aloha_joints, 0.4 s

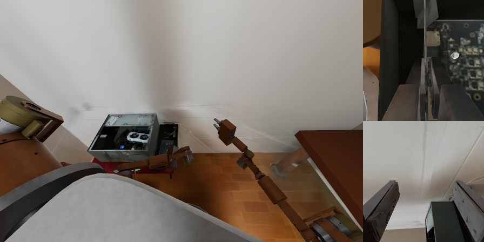R joints 135 -95 -118 -48 137 14 -29, 704 41 276, 64 76 -10, -4 -10 -99, 44. L joints 60 109 -59 -56 8 110 -156, 394 312 41, -18 54 -82, 95 31 0, 2. Base. Head 23 49. Camera 114 22 919, 60 28 -75, 38 -92 -4
[1.053, 1.896, -1.024, -0.978, 0.147, 1.914, -2.721, 0.02, 2.349, -1.667, -2.063, -0.833, 2.393, 0.249, -0.503, 0.52, 0.000, 0.000, 0.000, 0.398, 0.851]

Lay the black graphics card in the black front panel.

[1.051, 1.898, -1.024, -0.960, 0.147, 1.903, -2.732, 0.00, 2.349, -1.667, -2.063, -0.833, 2.393, 0.249, -0.503, 0.52, 0.000, 0.000, 0.000, 0.398, 0.851]
